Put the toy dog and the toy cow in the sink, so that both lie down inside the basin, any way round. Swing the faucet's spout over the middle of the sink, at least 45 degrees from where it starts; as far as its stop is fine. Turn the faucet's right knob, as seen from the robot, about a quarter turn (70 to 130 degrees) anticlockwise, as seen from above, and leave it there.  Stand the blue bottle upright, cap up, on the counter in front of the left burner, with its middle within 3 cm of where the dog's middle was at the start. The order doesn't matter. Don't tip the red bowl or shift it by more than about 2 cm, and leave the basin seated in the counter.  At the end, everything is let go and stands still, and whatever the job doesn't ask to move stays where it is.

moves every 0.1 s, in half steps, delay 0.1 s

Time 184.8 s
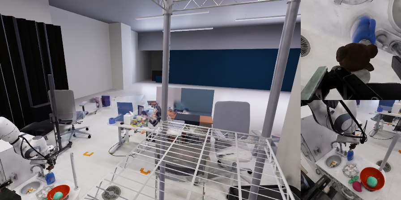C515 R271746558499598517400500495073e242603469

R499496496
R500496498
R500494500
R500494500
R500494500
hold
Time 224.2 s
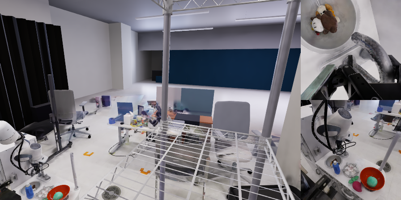C515 R239753557465590526434456561056e244607468

R508474471
R509474469
R506474473
R503476476
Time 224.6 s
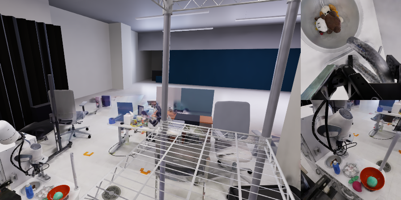C515 R241753555464590526434456561056e245606467

R498476481
R495476485
R493476486
R493474486
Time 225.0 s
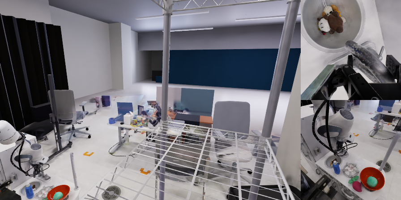C515 R242752555464590526434456561056e246605467

R493478486
R493484484
R493494486
R494500490
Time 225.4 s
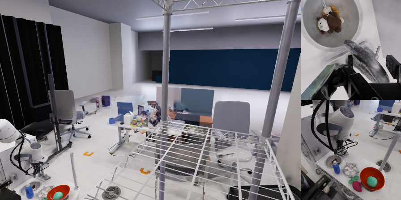C515 R242749554463589527433455559056e247603466

R495504497
R498506502
R501504504
R503504507
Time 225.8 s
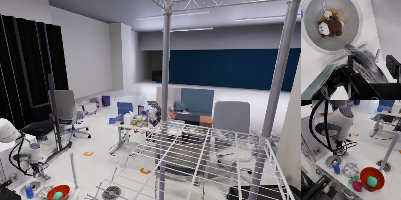C515 R241749552463589526433455559056e248601466

R503504507
R503504507
R503504507
R503504507
R503504507
R501504506
R501506504
R500506502
R500506500
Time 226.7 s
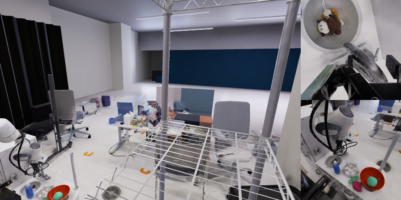C515 R241749553463589526433455559056e248602466

R500506500
R500506500
R502504500
hold
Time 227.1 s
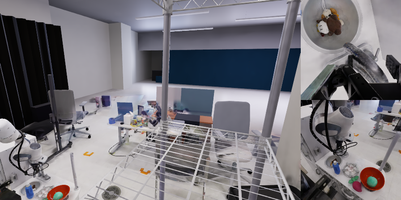C515 R241749553463589527433455559056e248602466

hold
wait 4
R498474498
R496448499
R511428494
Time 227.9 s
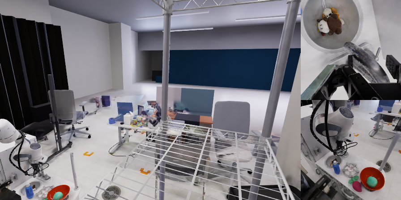C515 R241749554463589527433455559056e247601466

R524410485
R548430469500500500500
R567454453500500500500
R564478448
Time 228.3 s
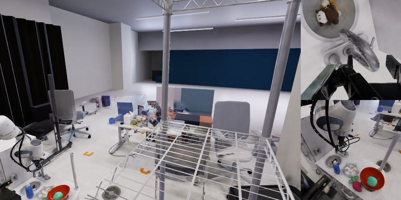C515 R248741555466589529433455559056e249597465

R555516455508496491460
R542544468516494485460
R524550483518494481460
R513568497523496478460
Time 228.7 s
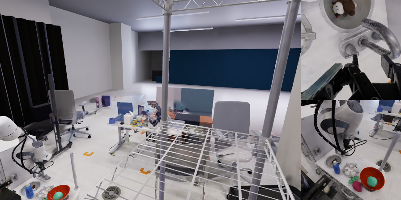C515 R258745550471590533430457556031e254599462

R511578506526496475469
R512566513525496479479
R514568519520498484489
R517568524517498487500
